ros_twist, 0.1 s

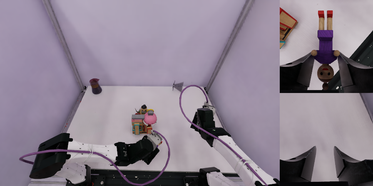R 284 -331 134, 72 -32 -61, -40 -92 1, 42. L 143 -33 86, 50 -61 -62, -78 -63 -2, 54. Camera -126 16 825, 70 2 -71, 2 -100 -1

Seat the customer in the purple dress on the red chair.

right_twist: {linear: {x: 0.000, y: 0.000, z: 0.000}, angular: {x: 0.00, y: 0.00, z: 0.00}}
right_gripper: {position: 0.042}
left_twist: {linear: {x: 0.037, y: -0.131, z: -0.037}, angular: {x: -0.03, y: 0.02, z: 0.37}}
left_gripper: {position: 0.013}
